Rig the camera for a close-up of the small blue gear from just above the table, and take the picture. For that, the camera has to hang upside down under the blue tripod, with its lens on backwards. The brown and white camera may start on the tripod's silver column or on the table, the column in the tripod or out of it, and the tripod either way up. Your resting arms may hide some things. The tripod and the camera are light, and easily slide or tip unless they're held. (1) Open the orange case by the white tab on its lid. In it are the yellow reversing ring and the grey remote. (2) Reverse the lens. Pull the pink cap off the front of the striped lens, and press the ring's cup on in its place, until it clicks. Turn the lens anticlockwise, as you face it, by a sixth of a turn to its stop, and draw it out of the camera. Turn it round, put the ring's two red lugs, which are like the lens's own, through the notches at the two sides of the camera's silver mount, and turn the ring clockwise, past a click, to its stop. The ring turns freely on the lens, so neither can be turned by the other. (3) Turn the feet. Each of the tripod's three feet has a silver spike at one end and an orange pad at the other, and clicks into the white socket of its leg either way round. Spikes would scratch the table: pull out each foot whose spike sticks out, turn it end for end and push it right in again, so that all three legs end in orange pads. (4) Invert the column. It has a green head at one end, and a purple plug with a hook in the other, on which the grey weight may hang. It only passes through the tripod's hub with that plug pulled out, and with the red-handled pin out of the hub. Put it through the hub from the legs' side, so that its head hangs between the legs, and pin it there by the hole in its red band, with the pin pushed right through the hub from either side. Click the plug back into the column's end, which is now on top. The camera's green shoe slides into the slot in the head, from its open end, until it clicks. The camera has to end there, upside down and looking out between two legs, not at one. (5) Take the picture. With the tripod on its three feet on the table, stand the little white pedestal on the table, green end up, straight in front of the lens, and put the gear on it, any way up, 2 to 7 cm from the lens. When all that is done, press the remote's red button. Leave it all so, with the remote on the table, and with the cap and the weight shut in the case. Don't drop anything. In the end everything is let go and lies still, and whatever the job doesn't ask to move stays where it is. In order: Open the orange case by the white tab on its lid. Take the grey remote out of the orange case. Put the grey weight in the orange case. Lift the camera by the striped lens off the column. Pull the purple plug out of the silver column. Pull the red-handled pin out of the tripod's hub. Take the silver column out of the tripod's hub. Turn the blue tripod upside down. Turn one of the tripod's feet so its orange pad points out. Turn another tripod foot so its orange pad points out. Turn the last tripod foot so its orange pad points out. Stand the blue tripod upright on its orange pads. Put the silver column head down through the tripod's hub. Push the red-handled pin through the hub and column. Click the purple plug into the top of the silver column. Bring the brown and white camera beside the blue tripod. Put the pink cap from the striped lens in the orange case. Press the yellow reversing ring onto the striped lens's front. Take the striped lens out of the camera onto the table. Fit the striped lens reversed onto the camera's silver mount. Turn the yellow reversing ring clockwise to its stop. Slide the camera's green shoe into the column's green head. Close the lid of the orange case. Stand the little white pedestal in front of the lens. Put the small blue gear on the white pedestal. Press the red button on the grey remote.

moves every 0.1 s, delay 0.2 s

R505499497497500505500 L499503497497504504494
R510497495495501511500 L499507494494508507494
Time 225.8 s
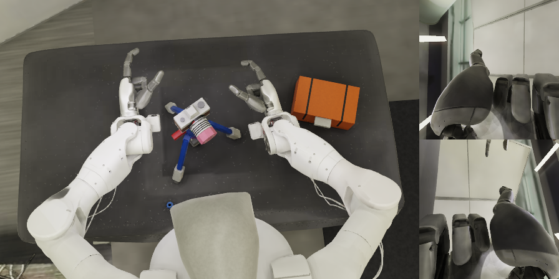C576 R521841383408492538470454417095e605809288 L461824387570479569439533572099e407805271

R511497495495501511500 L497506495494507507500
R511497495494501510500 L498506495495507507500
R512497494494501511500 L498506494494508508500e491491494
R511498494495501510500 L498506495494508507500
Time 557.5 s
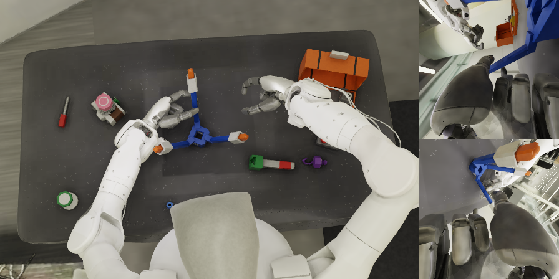C576 R529840363438574474497465406054e602756295 L490861370600502509491545589033e428830266

R503502492501499496500
R504502492501499496500
R504503489501499496500e507498494
R504503488502499495500e507498493
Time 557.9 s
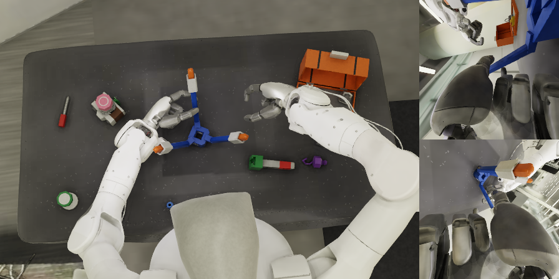C576 R531841359443578475497467406054e603754293 L490861370600502509491545589033e428830266

R505503488502499495500
R505503488502499495500
R504503488501499495500
R503502491501500496500
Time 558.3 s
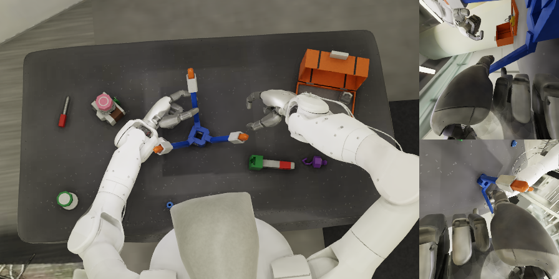C576 R533843353450583476496470405055e605752291 L490861370600502509491545589033e428830266

R504503491501500496500
R504504489502499496500
R504503488502498495500
R505503488501499495500
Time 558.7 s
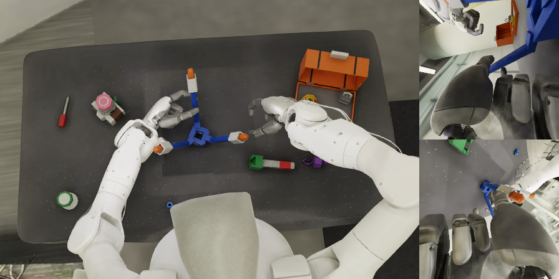C576 R534844348456587477495472404055e606750289 L490861370600502509491545589033e428830266

R504503488501499495500
R504504488502499495500
R503503491502499496500
R503502491501499496500
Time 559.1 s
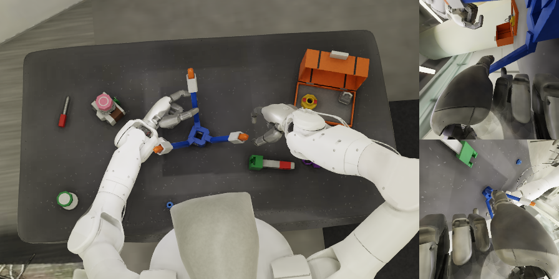C576 R536846343463590478495474404055e606747288 L490861370600502509491545589033e428830266

R504503489501499495500
R504504488502499495500
R504504488502499495500
R504504488502499495500
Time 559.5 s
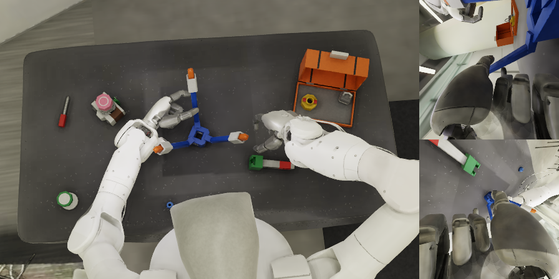C576 R538847338470593479495477403055e606745287 L490861370600502509491545589033e428830266

R504504488502498495500
R503503491501499496500
R502506494502499497500
R502510493503499498500e488493505
